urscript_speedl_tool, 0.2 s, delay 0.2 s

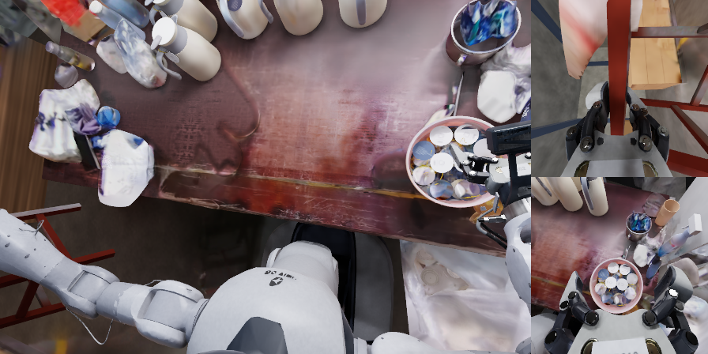R 199 616 103, -10 54 83, 99 -3 14, 126. L -1108 398 -195, -87 -1 -49, 0 100 -1, 26. Camera 954, -36 93 6, 93 36 0

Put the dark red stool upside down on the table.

speedl(in_tool([-0.050, 0.015, 0.083, -0.10, -0.10, 0.09]), a=5) # right
rq_move(51) # right
speedl(in_tool([0.087, -0.066, -0.077, -0.10, 0.32, -0.04]), a=5) # left
rq_move(255) # left
